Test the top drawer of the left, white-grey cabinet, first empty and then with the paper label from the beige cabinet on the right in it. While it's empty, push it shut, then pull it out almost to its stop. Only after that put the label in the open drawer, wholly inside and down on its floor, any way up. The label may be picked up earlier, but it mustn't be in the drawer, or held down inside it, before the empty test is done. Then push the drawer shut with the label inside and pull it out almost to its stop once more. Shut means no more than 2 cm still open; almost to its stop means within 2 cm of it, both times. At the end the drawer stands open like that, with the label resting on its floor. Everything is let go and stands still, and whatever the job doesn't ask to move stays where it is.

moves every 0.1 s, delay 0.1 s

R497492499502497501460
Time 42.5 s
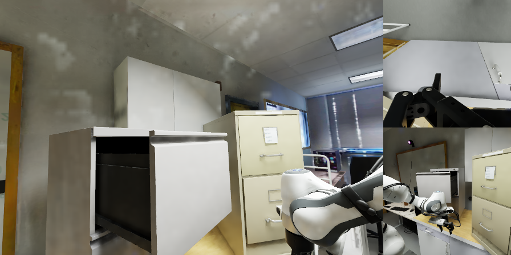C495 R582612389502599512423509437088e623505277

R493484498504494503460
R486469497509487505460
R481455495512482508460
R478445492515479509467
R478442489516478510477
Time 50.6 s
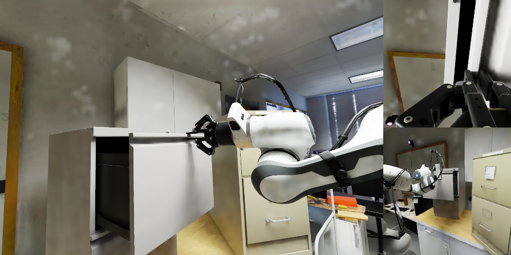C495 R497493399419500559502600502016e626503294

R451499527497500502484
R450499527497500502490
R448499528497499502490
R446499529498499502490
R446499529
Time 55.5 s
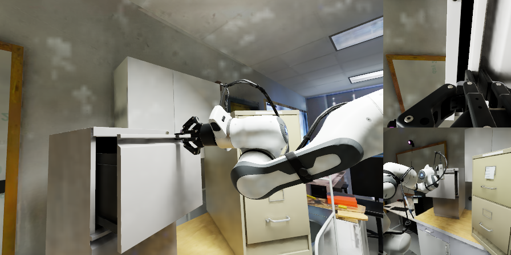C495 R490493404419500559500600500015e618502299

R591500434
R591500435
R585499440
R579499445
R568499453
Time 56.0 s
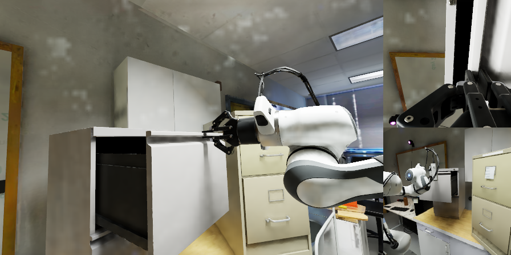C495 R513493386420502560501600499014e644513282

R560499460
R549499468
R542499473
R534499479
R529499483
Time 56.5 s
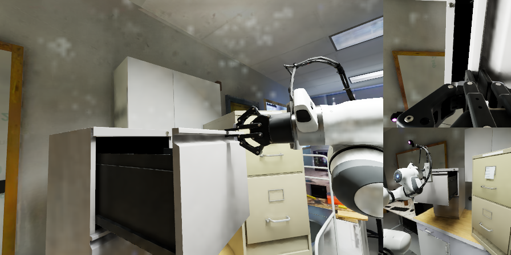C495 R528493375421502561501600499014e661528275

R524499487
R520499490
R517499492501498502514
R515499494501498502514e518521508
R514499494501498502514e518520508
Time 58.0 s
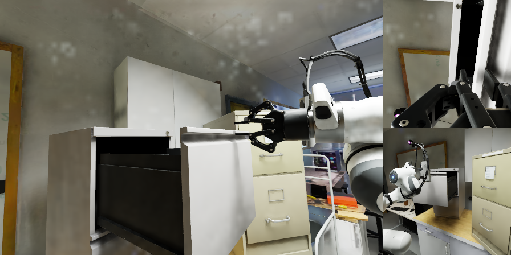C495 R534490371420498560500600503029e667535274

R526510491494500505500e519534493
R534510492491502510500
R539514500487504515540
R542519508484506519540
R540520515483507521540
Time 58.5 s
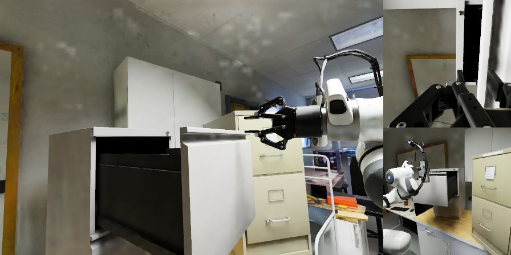C495 R542488370423495563491600498040e669540270

R536520520483508523540
R532520524483508523534
R530519528483508524525
R528518533483508523517
R527517536483508523508
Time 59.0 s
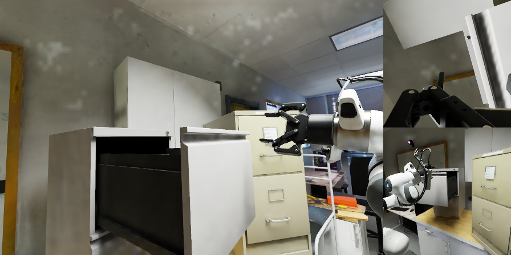C495 R555489378433487573464592484083e661541256

R528516540483509523500
R529516543484509524500
R532516548484509524500
R534516551484509524500
R538515556484509523500
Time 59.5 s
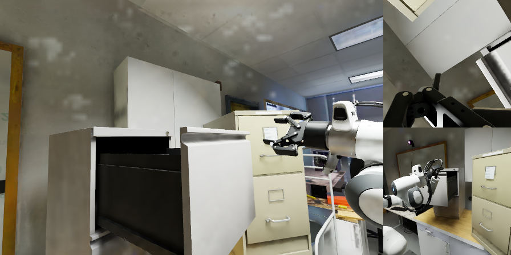C495 R566492392446483582438574474088e648531252

R541512560484510523500
R545511565484510524500e477464530
R547510567485510524500
R548511569485510524500
R548511570485510524500
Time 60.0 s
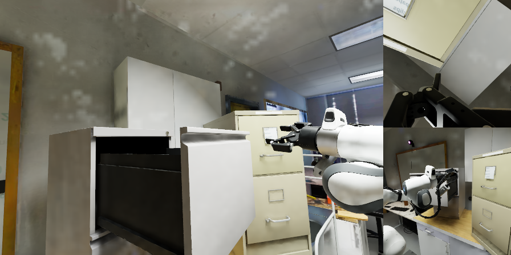C495 R580494413460486591417548471088e640519260

R547510570485510523500
R545509569485510523500
R539508563487509522500
R534508558487508520500
R528509548489506517500
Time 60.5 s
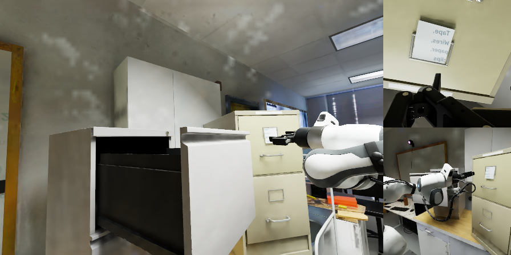C495 R597496436476492597405520477088e634510274

R524509540490505514500
R520508530492504511500
R517508523493503509500
R513509516494501507500
R511510512494501506500
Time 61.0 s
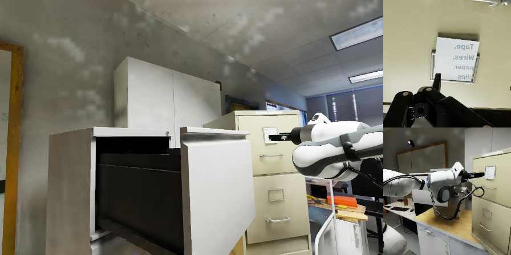C495 R603496448482496598402506483088e630505284

R509510507495500505500
R508510504495500504500
R507511503496500504500
R507511502496500504500
R507512502496500503500
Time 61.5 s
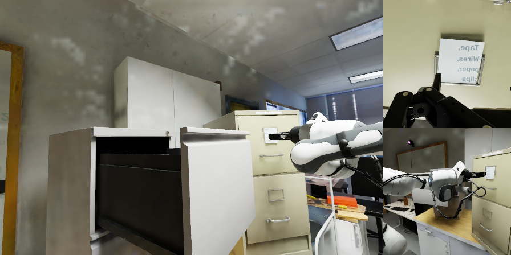C495 R604495450483497599401503483088e629505285

R507511501496500503500
R507511501496500503500
R507511501496500503500
R507511501496500503500
R506511501496499503500
R505509500497499502500
R503506499
R502504498
R502503497
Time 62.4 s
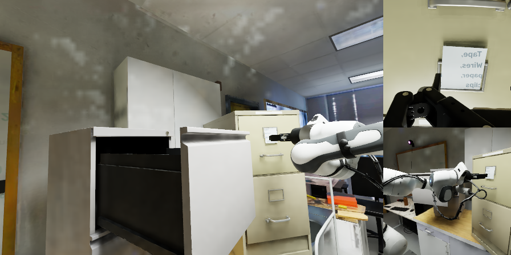C495 R605497451484499599401501484088e630505286

R502503497
R502503497
R502503497
R502503497
R502502497
R501501496
R500501496
R500501497
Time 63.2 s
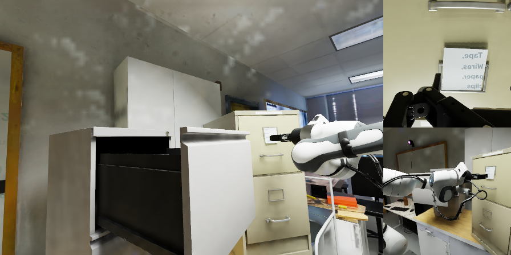C495 R606498451483500599401499483088e631505286

R500502497
R500502498
R500502498
R500502498
R500502498
R500502498
R500502498
R499502498
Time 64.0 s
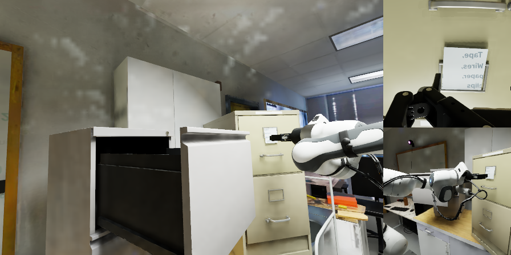C495 R606498451483500599401500483088e631505286

R499502498
R499502498
R499502498
R500505504500501500500
R500508510
R500510519500502500500
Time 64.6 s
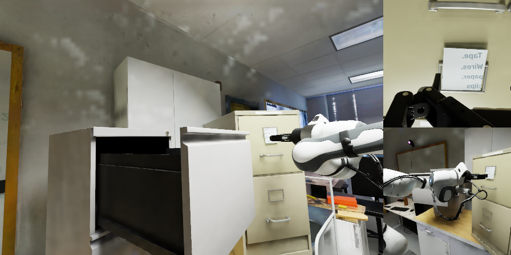C495 R606498451483500598402500483088e631505286

R501511528501503500500
R500507534502504500500
R500501537503504499500
R498496534503504499500
R498492530503503499500
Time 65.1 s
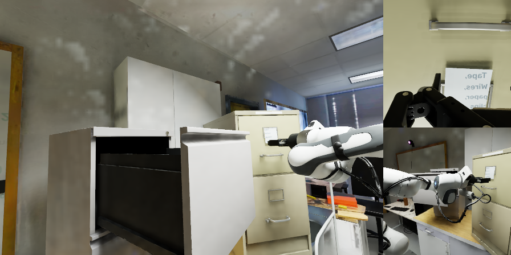C495 R605504458483503598401499483088e631505292

R499490525504503500500
R499489521504503500500
R500490517504503501500
R499490514503502501500
R499490511503502501500
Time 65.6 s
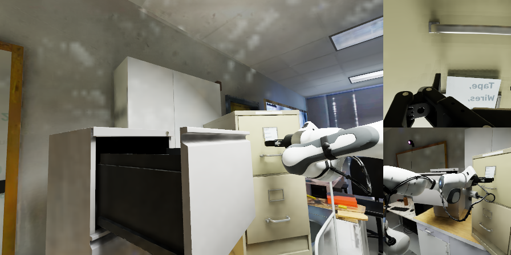C495 R605504464484503599401500484088e630504299

R499490509503502500500
R500491508503502500500
R500492508503502500500
R500492507503502501500
R499492507503502501500
R499491507503502501500
R499491507503502501500
R499491506503502501500
R499492506503502500500
R499492506503502500500
R499492506503502500500
R499492506503502501500
R499492506503502501500
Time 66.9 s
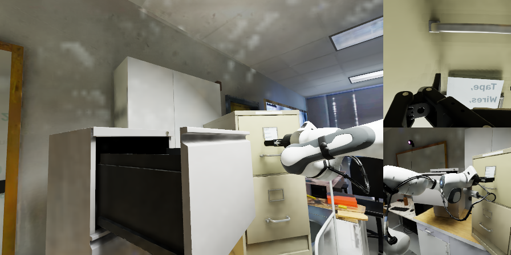C495 R605504465484503599401500484088e629504300

R500493506503502501500
R500494505
R500494504
R501495504
R501495504
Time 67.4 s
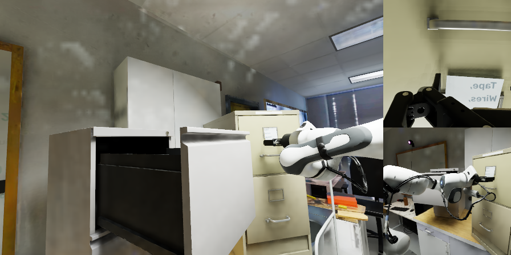C495 R605503466485502599401500485088e628503301

R501495504
R501495504
R501495504
R501496504
R501498503
R501499502
hold
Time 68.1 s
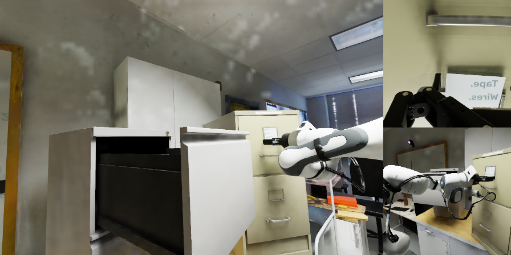C495 R604502466486500599401500486088e626503302

R502500499
R503500499
R502500498
R501500498
hold
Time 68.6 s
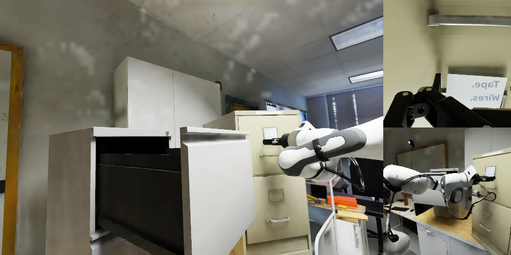C495 R605502467486500599401500486088e626503302

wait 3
R500500498500499500460
R499500498500499500460
R499500498500499500460
R500500499499499500460
R500500500499500500460
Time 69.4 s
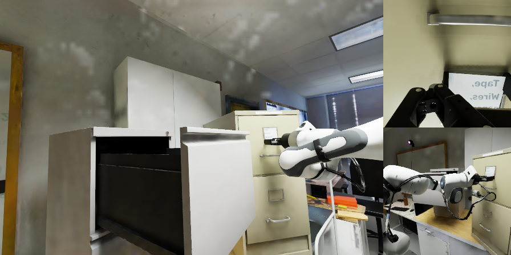C495 R605502466486499599401500486069e626503302

R500500500499500500460
R500500500499500500460
hold
hold
hold
hold
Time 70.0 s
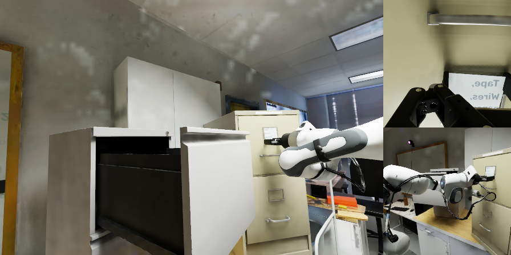C495 R605502466486499599401500486069e626503302

R501500497
R502500493
R503500487
R504499480
R505498472
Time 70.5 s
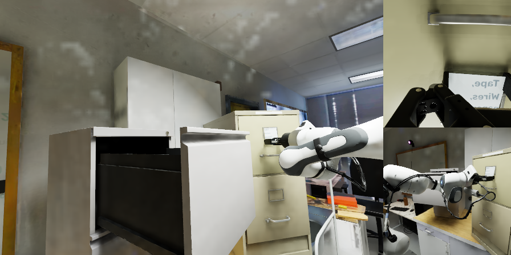C495 R605502466487501599401500487069e625503300

R506496466
R506496464
R504498464
R502501468
R501502472
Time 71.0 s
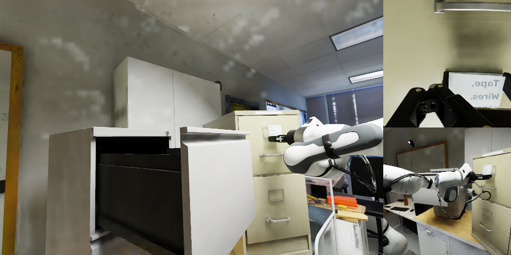C495 R607498458488499599401499488069e626503293

R500504478
R500505482
R500507487
R499507490
R499507492
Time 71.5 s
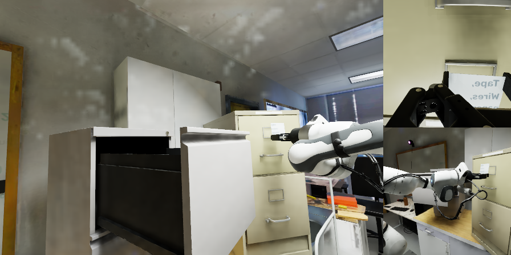C495 R607497453487499599401499487069e627504287

R499507492
R499507493
R500507493
R500506493
R500506493
R500506493
R500506493
R500506493
R500505493
R499503494
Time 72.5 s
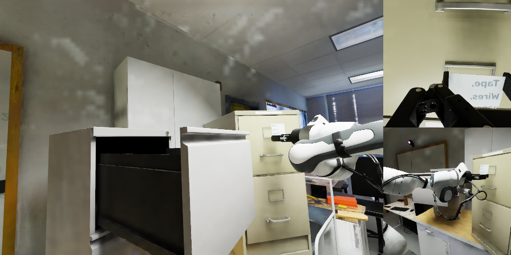C495 R607498452487500599401500487069e627504287

R498502496
R498501498
hold
hold
hold
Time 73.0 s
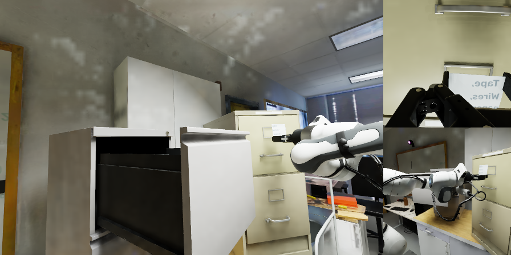C495 R607499451486500599401500486069e628505284

hold
R490496494497497499490
R482491487494495498490
R474485479492494497490
R471479473491493496490
R471477471490493496490
R481482479492495497490
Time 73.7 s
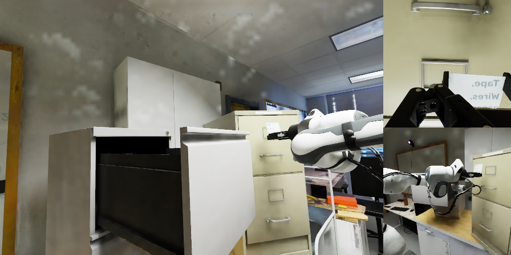C495 R598496445478510597402502478069e627506278

R482483480491496498490
R480484481490496498490
R474482479489495498490
R481484485491497499490
R481483485491497499490
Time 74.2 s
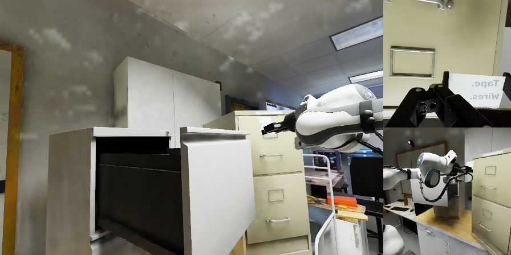C495 R586491434470523593405505468069e626509269

R480484485490497499490
R475482483488496499490
R481484489491498500490
R479483489491498499490
R475485488490497499490
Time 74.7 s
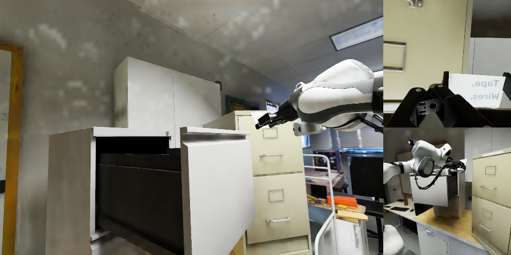C495 R576486425463534586409505459069e626510266

R470485486489496498490
R476486492491498499490
R474486493491497499490
R470488494491497498490
R464488493490496498490
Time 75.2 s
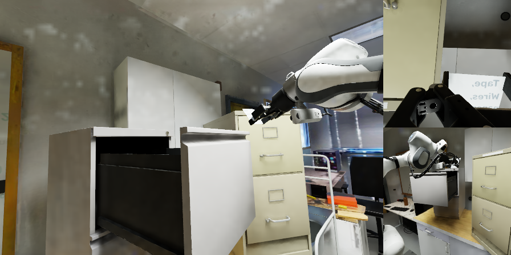C495 R565482416459546579413505451069e625509266

R471489499492498499490
R469490500492498499490
R467492500491498498490
R461492497490497498490
R469492502492498499490
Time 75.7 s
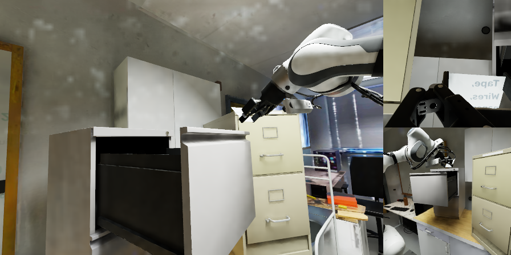C495 R553481409455555570418505443069e624508270

R467493503493498499490
R465495503493498498490
R459496500492497497490
R467495504493499498490
R465495504493499498490
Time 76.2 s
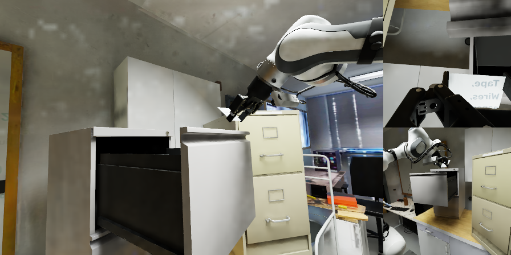C495 R539481402452563561424505436069e621505275

R463496504493498498490
R458497501492497497490
R466496505494499498490
R464496505493499498490
R462497504493499497490
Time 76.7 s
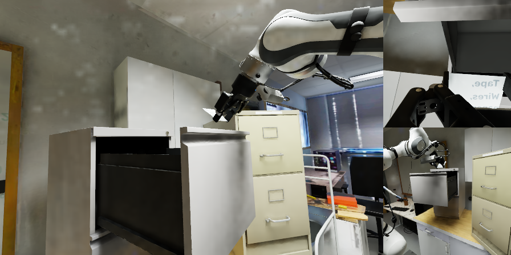C495 R526482397451570553430505429069e616503281

R457498502492498497490
R465497506493499498490
R464500506492499497490
R462504505491499495490
R457506502490499493490
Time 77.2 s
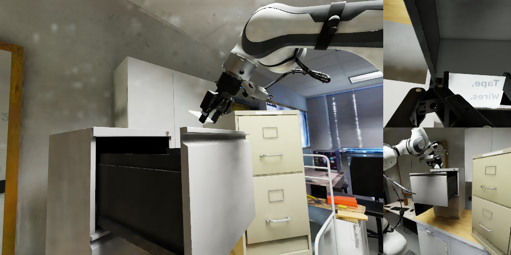C495 R513483392452577543437504423069e610501289

R464504506492501495490
R466510508491501493490
R469517509489502490490
R472518509490503490490
R475526512489504487490
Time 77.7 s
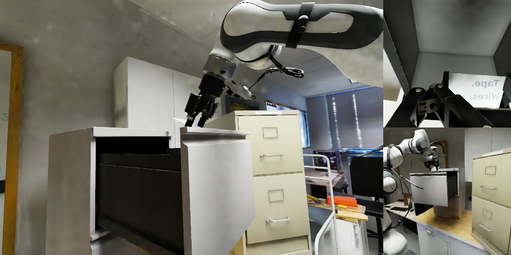C495 R502489385459586529444501417069e601500299

R480533513489505485490
R485528516491506487490
R489532517491507487490
R492535516490508485490
R495530515492508487490
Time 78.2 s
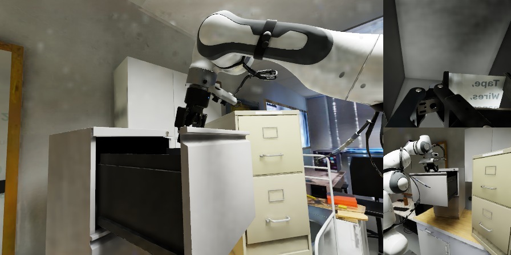C495 R497501382475596514447499415069e590502310

R495534514492508486490
R496538512491508485490
R497533512493508487490
R498536511492508487490
R501539508491508486490
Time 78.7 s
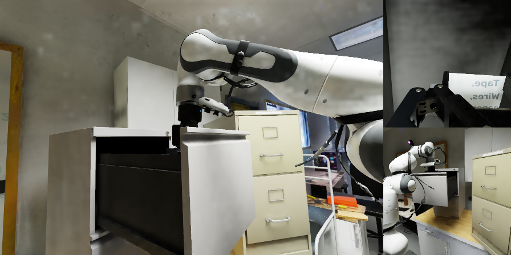C495 R498515379493600500447497415069e582506318

R502535508492508488490
R501538505492507490490
R500541502491507492490
R501546497489507493490
R502537499492508494490
